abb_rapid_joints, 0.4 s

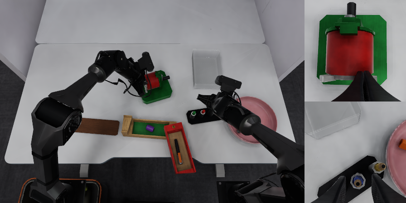R joints 25 87 -46 -38 38 74, 322 -252 135, 45 -19 -87, -39 -92 0, 30. L joints -22 125 -98 -24 52 59, 422 31 117, 13 -40 -90, -95 -31 0, 0. Camera -4 -4 876, 41 0 -91, 0 -100 0
T_ROB_R: MoveAbsJ [25.5,87.2,-46.0,-38.2,38.4,74.2], vmax, fine, tool0;
T_ROB_R: g_MoveTo 30.2;
T_ROB_L: MoveAbsJ [-22.3,124.5,-97.6,-23.7,52.2,59.3], vmax, fine, tool0;
T_ROB_L: g_MoveTo 0.0;

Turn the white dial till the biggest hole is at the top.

T_ROB_R: g_MoveTo 30.7;
T_ROB_L: MoveAbsJ [-22.1,124.2,-97.9,-23.7,53.4,58.6], vmax, fine, tool0;
T_ROB_L: g_MoveTo 0.4;
